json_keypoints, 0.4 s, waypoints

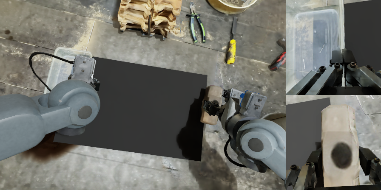R 460 -232 72, 43 -3 -90, -4 -100 1, 52. L 449 235 76, 42 22 -88, 7 -98 -20, 2. Camera 292 64 699, 22 -6 -97, 20 -97 10
{"right": {"points": [408.4, -228.5, 180.6, 461.3, -195.8, 71.8, 458.4, -268.1, 72.7]}, "left": {"points": [398.9, 209.1, 182.2, 449.6, 224.4, 74.0, 448.0, 245.6, 78.5]}}

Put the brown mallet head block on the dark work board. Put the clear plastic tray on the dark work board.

{"right": {"points": [388.0, -174.2, 179.1, 438.8, -159.9, 70.2, 438.1, -191.2, 70.3]}, "left": {"points": [373.8, 149.0, 180.9, 424.4, 164.2, 72.7, 423.0, 183.7, 76.6]}}
